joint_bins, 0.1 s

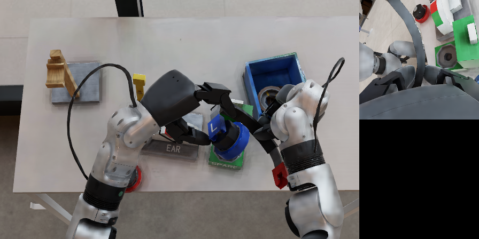R joints -60 -31 28 38 -40 55 74, 330 -153 129, -41 71 -57, 69 -17 -70, 9, tips -23 79 126, -23 96 123, -56 47 56. L joints -46 3 -11 10 26 -5 -34, 308 -68 249, -29 -73 -61, 56 -65 51, 47, tips 13 49 126, 12 105 132, 44 34 51. Camera 39 1 1029, 34 -1 -94, -3 -100 0

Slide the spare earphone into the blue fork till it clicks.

128 128 128 128 128 128 128 0 128 128 128 128 128 128 128 128 128 128 128 128 128 128 128 128 148 128 128 128 128 129 128 128 128 128
